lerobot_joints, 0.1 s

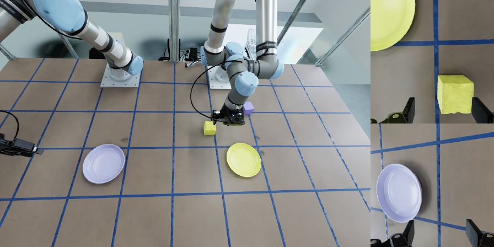R joints 53 -61 76 -90 -67 -40, 638 -557 170, -1 45 -89, 0 -89 -45, 70. L joints -87 -93 -119 -57 86 3, 466 247 129, -1 -7 -100, -3 -100 7, 71. Camera 865 12 815, -50 6 -86, 2 100 6
{"right_j1.pos": 53.0, "right_j2.pos": -60.7, "right_j3.pos": 75.7, "right_j4.pos": -89.8, "right_j5.pos": -67.1, "right_j6.pos": -40.3, "right_grip.pos": 80, "left_j1.pos": -87.2, "left_j2.pos": -93.5, "left_j3.pos": -119.3, "left_j4.pos": -57.3, "left_j5.pos": 86.4, "left_j6.pos": 3.0, "left_grip.pos": 81}

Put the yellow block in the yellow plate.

{"right_j1.pos": 52.1, "right_j2.pos": -60.5, "right_j3.pos": 72.8, "right_j4.pos": -86.7, "right_j5.pos": -67.3, "right_j6.pos": -41.3, "right_grip.pos": 100, "left_j1.pos": -94.9, "left_j2.pos": -91.5, "left_j3.pos": -120.8, "left_j4.pos": -57.0, "left_j5.pos": 90.6, "left_j6.pos": -4.8, "left_grip.pos": 100}
